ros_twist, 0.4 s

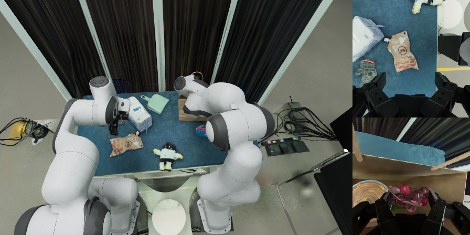R 587 -210 198, 37 -45 -81, -3 -88 47, 61. L 324 250 309, -1 2 -100, -100 1 2, 85. Camera -191 -11 1220, 52 -3 -85, -3 -100 2

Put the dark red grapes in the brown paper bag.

right_twist: {linear: {x: 0.000, y: 0.000, z: 0.001}, angular: {x: 0.01, y: 0.00, z: 0.01}}
right_gripper: {position: 0.076}
left_twist: {linear: {x: 0.000, y: 0.000, z: 0.000}, angular: {x: 0.00, y: 0.00, z: 0.00}}
left_gripper: {position: 0.085}
